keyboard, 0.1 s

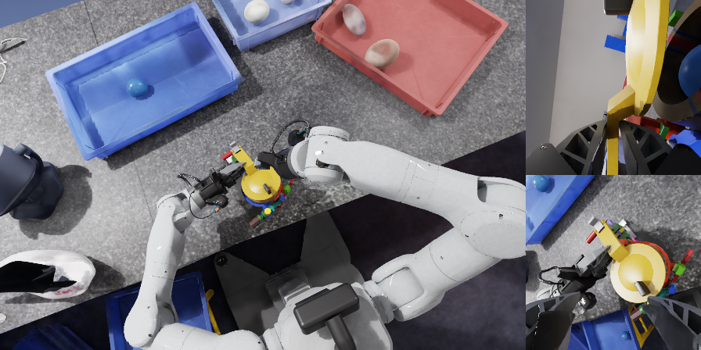R 22 863 231, -41 90 14, 89 43 -14, 64. L -59 1026 290, 81 1 58, 15 96 -22, 10. Camera 1257, 0 97 24, 100 0 0

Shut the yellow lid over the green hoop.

R> x1 L> f2 i1 j1 x10
